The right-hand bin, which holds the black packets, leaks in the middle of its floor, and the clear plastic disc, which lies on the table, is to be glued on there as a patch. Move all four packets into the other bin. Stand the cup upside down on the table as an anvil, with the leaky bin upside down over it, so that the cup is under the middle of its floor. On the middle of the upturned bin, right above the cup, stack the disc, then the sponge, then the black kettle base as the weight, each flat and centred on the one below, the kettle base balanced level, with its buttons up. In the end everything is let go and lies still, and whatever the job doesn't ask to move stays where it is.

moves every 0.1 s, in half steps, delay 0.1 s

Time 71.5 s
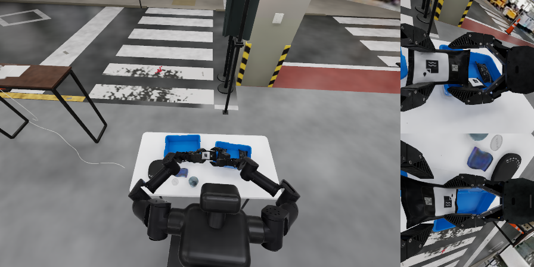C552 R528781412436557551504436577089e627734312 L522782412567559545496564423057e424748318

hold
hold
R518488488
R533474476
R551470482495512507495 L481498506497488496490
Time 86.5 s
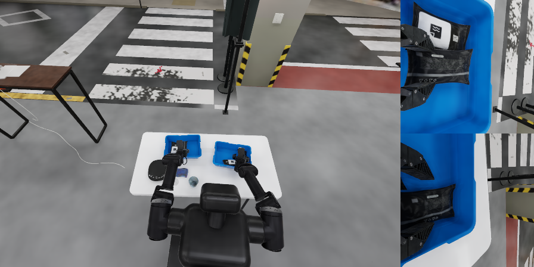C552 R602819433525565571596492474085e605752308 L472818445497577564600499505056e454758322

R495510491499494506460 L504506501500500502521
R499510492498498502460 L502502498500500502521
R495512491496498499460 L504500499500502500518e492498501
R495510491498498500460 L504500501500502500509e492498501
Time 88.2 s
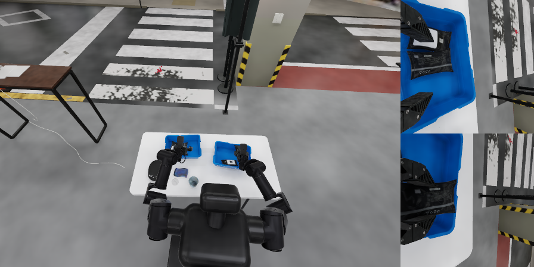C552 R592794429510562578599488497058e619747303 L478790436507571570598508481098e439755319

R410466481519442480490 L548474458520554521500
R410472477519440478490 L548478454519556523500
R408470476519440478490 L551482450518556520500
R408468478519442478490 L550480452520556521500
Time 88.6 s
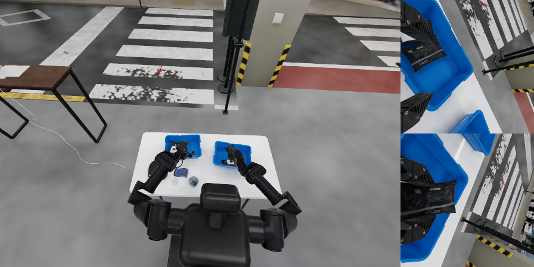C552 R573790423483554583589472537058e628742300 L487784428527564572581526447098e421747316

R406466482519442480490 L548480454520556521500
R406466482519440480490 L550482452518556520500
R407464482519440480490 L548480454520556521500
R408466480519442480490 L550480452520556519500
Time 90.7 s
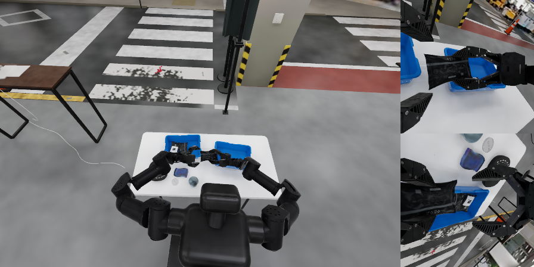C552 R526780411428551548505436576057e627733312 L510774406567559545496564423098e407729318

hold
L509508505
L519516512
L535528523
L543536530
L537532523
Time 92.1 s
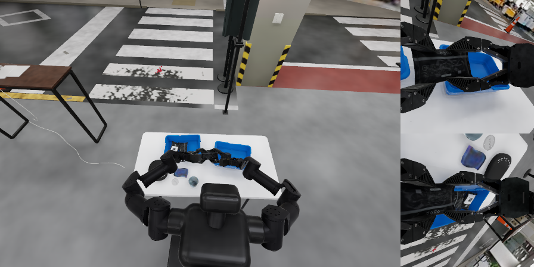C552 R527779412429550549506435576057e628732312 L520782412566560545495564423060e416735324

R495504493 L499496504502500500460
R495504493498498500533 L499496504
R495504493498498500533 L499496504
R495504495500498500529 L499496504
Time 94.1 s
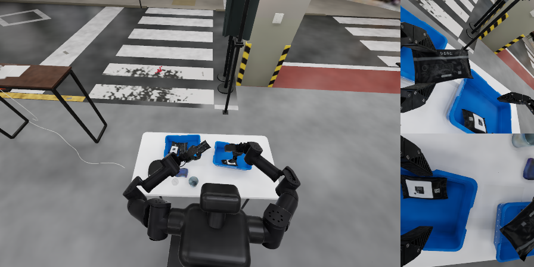C552 R572795421481597518500482598097e620719328 L504782424540560569559540430059e422746318

R550532535479512475500 L467512538482448480490e583562494
R528516518488506486500 L467522540480446479490
R505502507497502496500 L464528544480444479490
L472534547480446479490
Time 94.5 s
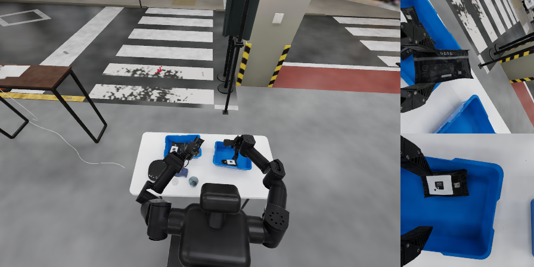C552 R578799426493599509504491600097e608717337 L497786432520565573587523456059e440756319

L472540549480446479490
L474538549480444479490
L474538549480444479490
L483532538484458482490e558476536
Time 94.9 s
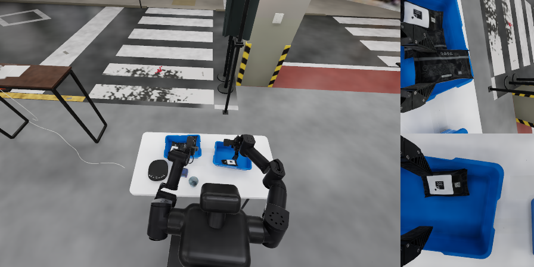C552 R578799426493599509504491600097e608716337 L491794442501573568600506492059e461758322

L486524529490470487490e520476531
L482512516495484495490
L501502504
hold
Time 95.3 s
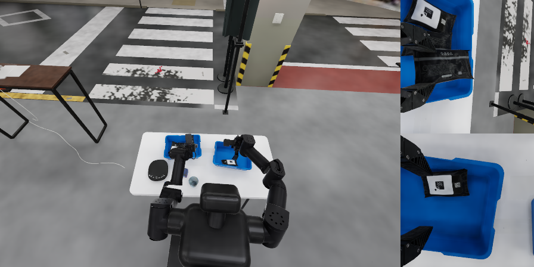C552 R578799426493599509504491600097e608716337 L489797446497577564600500505059e467755326

hold
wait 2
R498516498500496500500 L500502500
R497532496500492500500 L500506500
R499562490498494500500 L500512500
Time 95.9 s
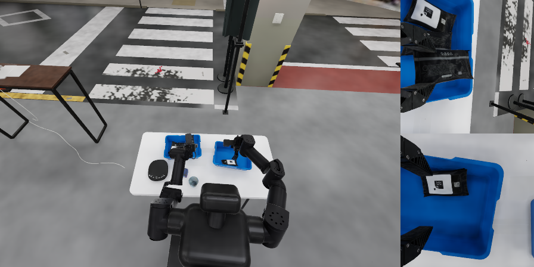C552 R577801426492599509501491600097e606718337 L490797446497577564600500505059e466755327

R501580490498496500500 L500516500e471500502
R501578490 L498524498e465500504
R503566492 L490528499
R502540496 L500532498
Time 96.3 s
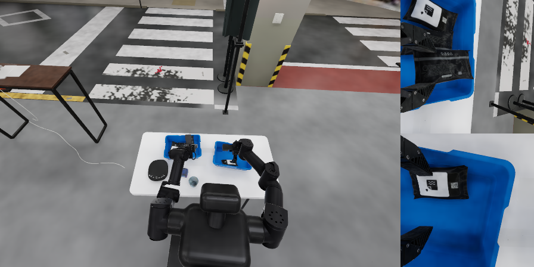C552 R577815425492599509499491600097e602722337 L490801446497577564600499505059e463755327

R502524496 L500536498
R500508512506500499500 L498536498e475498503
R501502524512502500500 L498536498e471496504
R500496532516502500500 L492534499
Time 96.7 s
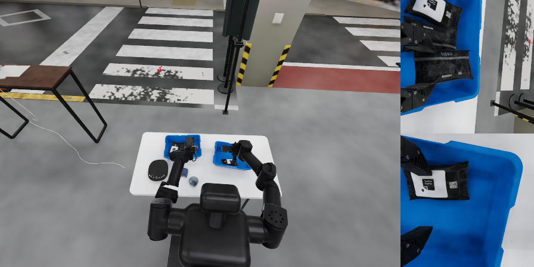C552 R577817428493599513499487599097e599723337 L489808446497577564600499506059e460756326

R503494537518502500500 L500530498
R503490525510500501500 L498528500
R503486510 L498528498e483496504
R503484488496500499500 L498526498e481494506
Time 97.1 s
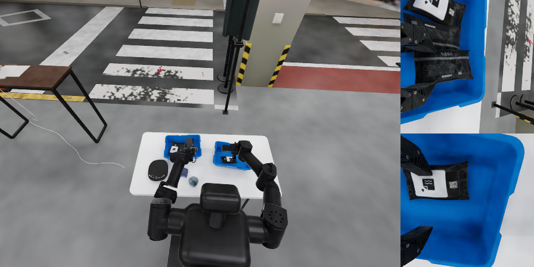C552 R578816432493598521499479598097e600723337 L490813446498577564600498505059e458755326

R500484468488500500500 L494522499
R504502454484500500500 L500518500
R504516454484500500500 L500516500
R502532468488500500500 L500512500
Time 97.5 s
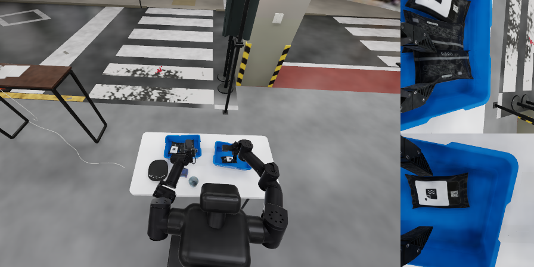C552 R577815425492599511499489599097e602723336 L489817446497577564600499505059e456755327

R504540486494500499500 L500510500e485492506
R501540496 L500508500e483492508
R500538498496500499500 L494508499
R502522498 L500504500
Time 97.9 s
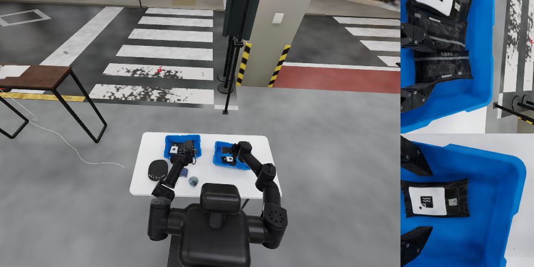C552 R577822423493599508498492600097e598724337 L490818446497577564600499505059e455754328

R502508498 L498504500
R502502498500500500460 L500502500500500500518
R500500498500500500460 L500500500500500500518
R502502498500500500460 L500500500500500502516
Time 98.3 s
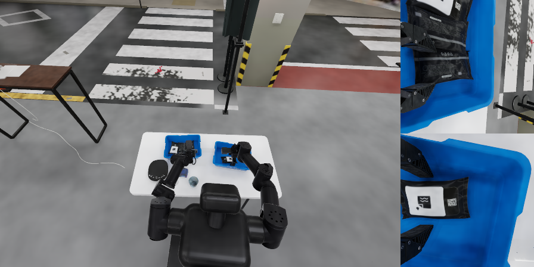C552 R577823423493599507499493600075e595725337 L490819446497577564600500505069e455754328

R504502499500500500460 L500500500500500500507
R504504499500500500460 Le492496503
R502506496498500500460e496504499
R501504496498500500460 L496500501
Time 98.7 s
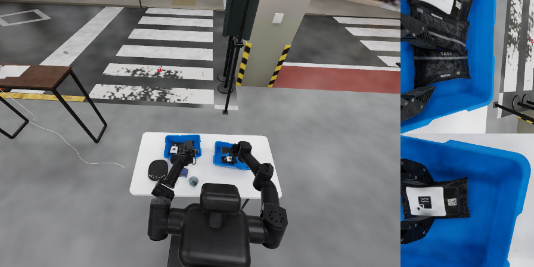C552 R578822424493599507498493600057e595724337 L490819446497577564600499505076e454754328

R501504496500500500460
R501500494 L501476496
R501496494 L501454492
R501480496 L501414492502502500500
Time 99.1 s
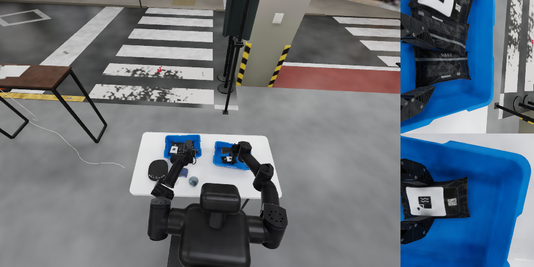C552 R578822423493599507498493600057e597724337 L489814445497577564600500505076e453754328

R498464500 L502392486
R498440504 L506392483508514503522
R497422506 L513410477511524507522
R495414505504500502490 L517436464512534514517
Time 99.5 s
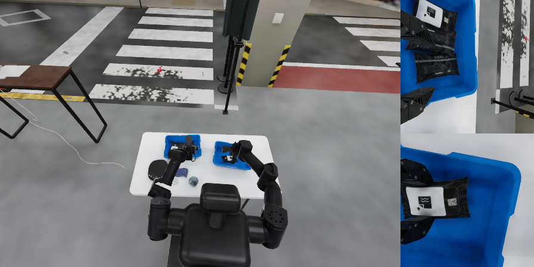C552 R578813422493600506499494600057e604722336 L490795441500575566600504497091e446753327

R489414505505500505490 L527448459514544516507
R472426500511498507490 L530464453516550518500
R458434497515496510490 L530468451518552520500
R439452488520494515490 L533474446518556520500
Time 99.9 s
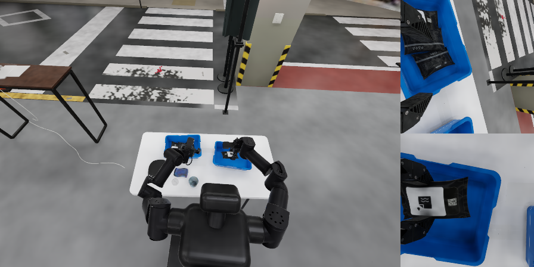C552 R573798422489599513498487599057e613719333 L495786433514568572592518465098e432748324

R429464485526494519490 L535474446518556520500
R420476476526494521490 L533476446517556522500
R418478476526494521490 L537476444517556522500
R414478475528494522490 L533478444516556520500
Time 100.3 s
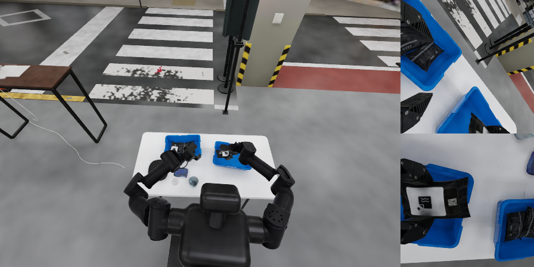C552 R557791420474591532498467594057e620723326 L501779423534562571567538436098e416737322

R416478477528494522490 L534478442516556520500
R417478473526492521490 L529478443517554522500
R416478475528492522490e501550460 L532480442516556520500
R420478478526494521490e495550461 L531480443516556520500
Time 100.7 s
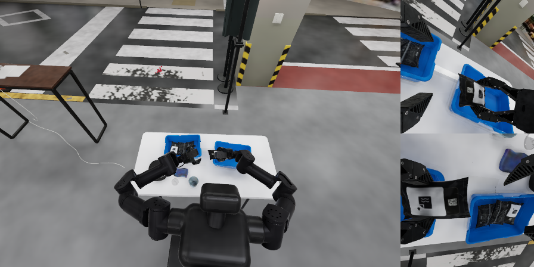C552 R540786417460577549500447584057e622731319 L508774412552560561529555422098e408727322

R421484474524494521490 L527482447516554520500
R442486481518496514490 L522486456510542515500
R462492483511498509490 L510492471507528511500
R483492494505498505490 L504498484503514506500
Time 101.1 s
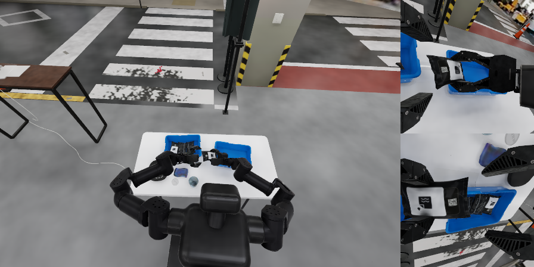C552 R528784413451565557504436577057e621737314 L513770403563561549497564423098e405722321

R492494497 L499504494
R500494502 L499506496
R502494502 L499504496
R500494502 L499504496
R500494502 L499504496
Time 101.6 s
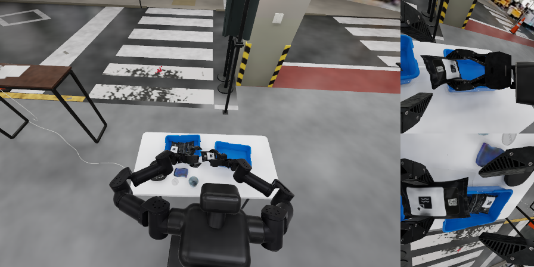C552 R527783413450565557504436577057e621738314 L513770403562562548495564424098e404721322

R500496502
hold
hold
hold
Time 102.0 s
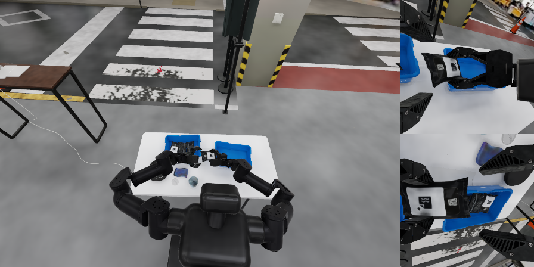C552 R528783413450565557504436576057e621738314 L513770403563562548495564423098e405721322

hold
L509508507
L518516514
L531528524
L538536531
L533534524
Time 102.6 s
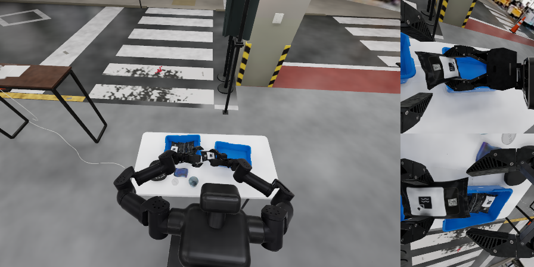C552 R527783413450565557504436576057e621738314 L519775407563562547495564423098e409724325

L524526521
L510512513500498500460
L503502504500498498460
L500498502500498498460
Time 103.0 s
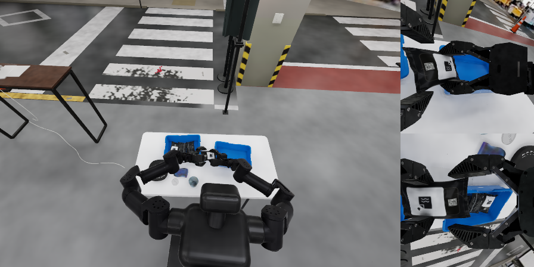C552 R527783413450565557504436576057e621738314 L522778409563562548496564423075e413727328

L500500500500500500460
L500498502502500500460
L500500502502500500460
L500500502502500500460
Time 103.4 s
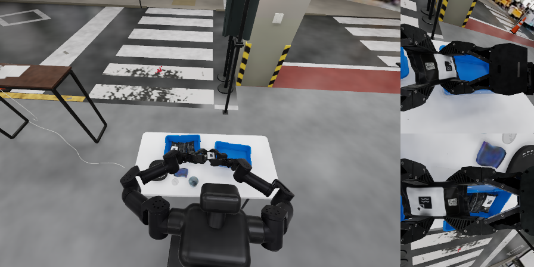C552 R528783414450565558504436576057e621738314 L522778409563561548496564423057e413727328

L500500502500500500460
R498500498500500500534
R498500498500500500534
R498500498500500500530
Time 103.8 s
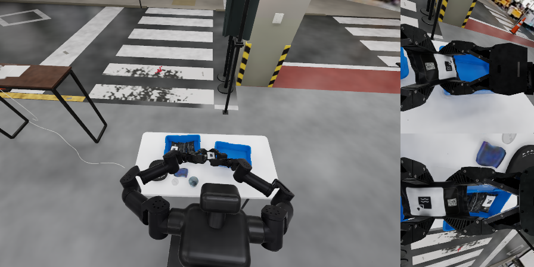C552 R527782413450564557504435576076e621738314 L522778409563561548496564423057e413727328

R504504501500500500514
R504504501
R506504501
R504502502
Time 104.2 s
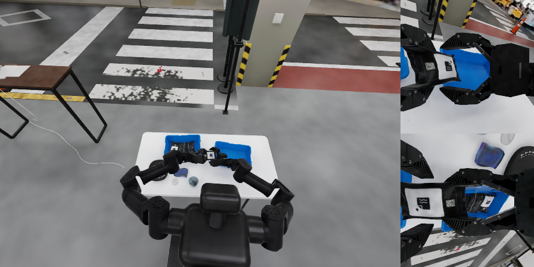C552 R527783413449564557504435576090e621738314 L522779409563561548496564423057e413727328

hold
R514484488
R526468473500500502500
R549458466496502520500 L485498508499488494490
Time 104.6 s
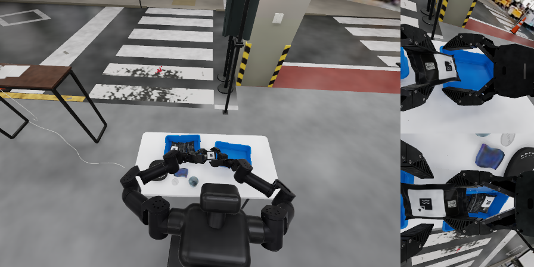C552 R530780410449564557504436576090e625737310 L522779409563561548496564423056e413728327

R563458464490504535500 L470498516496476487490
R583478480485508553500 L449500524490460481490
R579492494481510570500 L436496530489448472490
R593512502474514575500 L429498533490444470490
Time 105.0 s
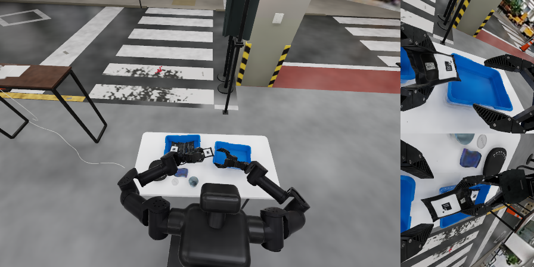C552 R541773405428545553529451582090e634736298 L512778415556556562528558423056e410730323

R588514503474514577500 L429502533487446472490
R572514503471516573494 L435506536487446472490
R554514503465518570494e460554465 L438510543490444470490e518550472
R526504501459522565495e471542462 L444522545490444470490e535562476
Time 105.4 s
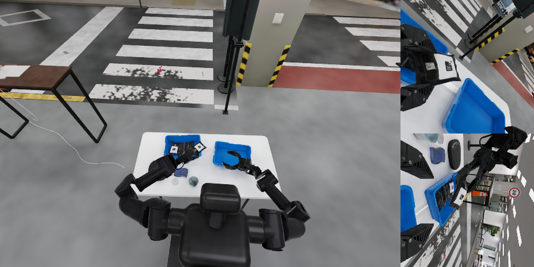C552 R555774405417513554554494584086e632742288 L498778424538551577568541439056e411736317

R510498499452524558500 L443530549488444470490
R489492493445522553500 L449536554488444470490
R479488493441524551500 L452540558488442470490
R465484490440522547500 L458544559488442470490
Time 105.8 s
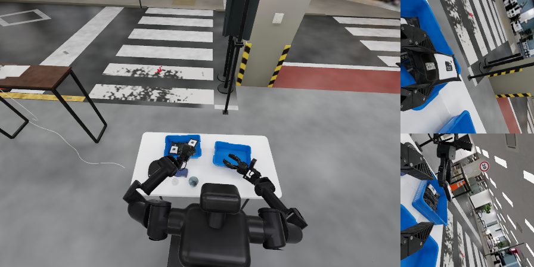C552 R555774405426505567560550563085e630747282 L488785435515552584594519471056e422748315

R461482491436522544500 L458544561488442470490
R457478491436522546500 L466538548489456476490
R455478490436522546500e460536483 L473526535492468483490
R455480492436522546500e445544487 L483510520497482492490
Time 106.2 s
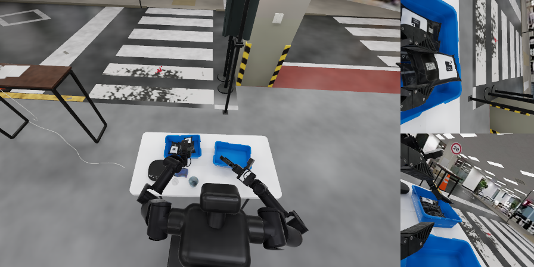C552 R547772403435518574543589516085e626750278 L481793445497558582600501503056e436755317

R458474497438524547500 L495502505
R460474497436524546500 L496498501
R458474497436524546500
R466476500451520536500
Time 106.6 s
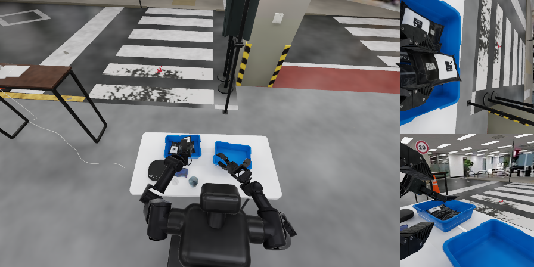C552 R539771401440535572511592463085e614758277 L481793446496558581600500505056e438756318

R473476503466514528500
R489484505484508514500
R497488506
R502496502
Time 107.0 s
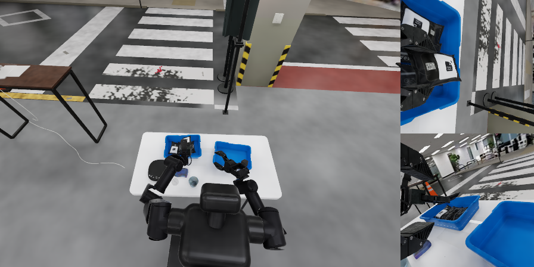C552 R535768401440539570498586450085e605762279 L481793446496558581600500505056e438756318

R502496502
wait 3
L500516502
L500534502
L500564498
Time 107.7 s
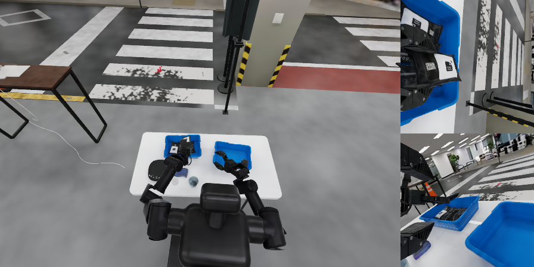C552 R535768401440539570497586450085e605762279 L480795447496557582600499505056e439757318

L502582496
L503580494
L503566494
L501542496
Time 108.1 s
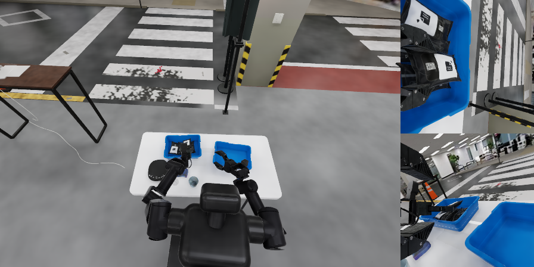C552 R535767402440539570497587450085e605762279 L481808447496557582600499505056e442758317

L501528494
L502514496500500500524
L502510496500500500524
L502506496500500500521
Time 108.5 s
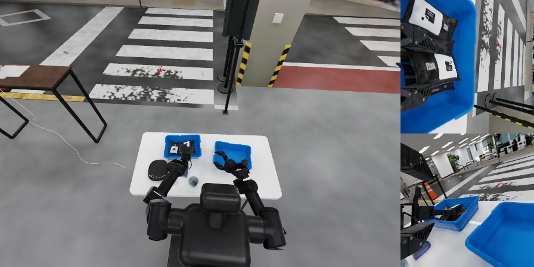C552 R535767402440539570497587450085e605762279 L480811447496557582600499506070e443758317

L502506496498502502509
L504506497
L502502498
L502502500
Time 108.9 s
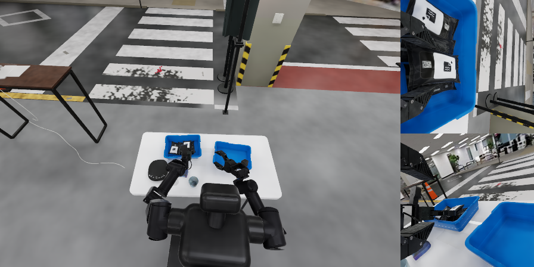C552 R535767402440539570497587450085e605762279 L481811446496558582600500505079e442758317

hold
L500482488
L499462478
L497430459502500498521
L499412443502502498521
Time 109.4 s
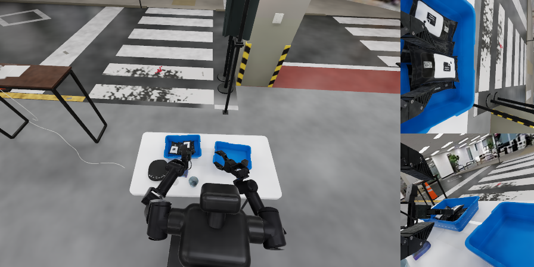C552 R535767402440539570497587450085e605762279 L480804441496558581600500505082e438759313

L505424426500508500516
L509442414500512500507e455504442
L513474397498518500500e451502427
L516492387498522500500
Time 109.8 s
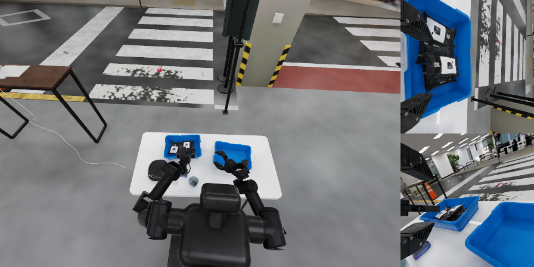C552 R535767402440539570497587450084e605762279 L482792424503559581600500497099e427758302

L515504379496524501500
L520506375496524501500
L518506377496524501500
L520508375496526501500
